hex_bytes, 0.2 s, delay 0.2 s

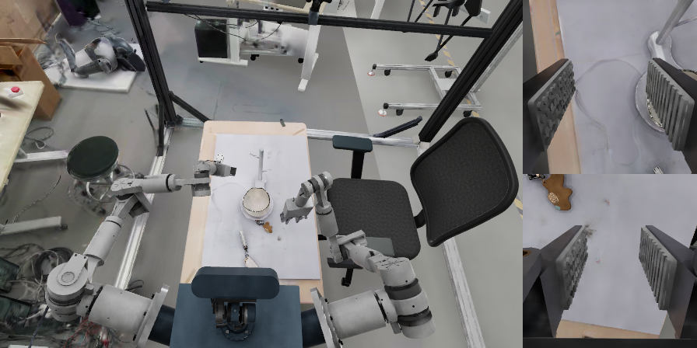R 157 1139 535, -3 99 13, 98 1 18, 35. L -122 1007 691, 11 83 55, 98 1 -20, 47. Camera 1326, 2 83 55, 100 -3 0

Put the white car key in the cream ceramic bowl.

7F05418A281686F79A8C96425BD77B80178480966A
